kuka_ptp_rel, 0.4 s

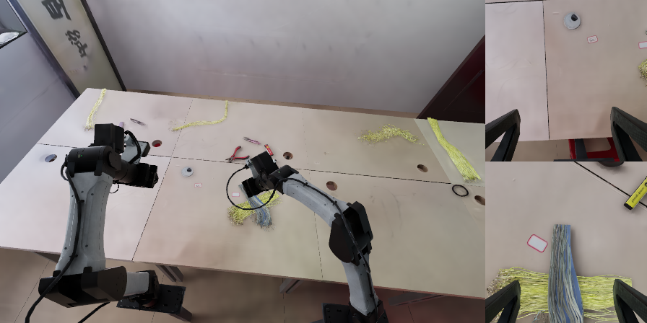R joints 42 127 111 -42 3 6, 420 28 120, 42 31 -85, 58 -81 -1, 84. L joints 13 78 98 -83 6 12, 281 386 309, 45 0 -89, -2 -100 0, 83. Camera -95 53 900, 63 3 -78, 9 -100 3

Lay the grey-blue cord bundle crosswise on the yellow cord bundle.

R: PTP_REL {A1 0.56, A2 -5.94, A3 -0.13, A4 -5.55, A5 0.47, A6 0.24}
R: GRIP(83.9)
L: GRIP(83.8)
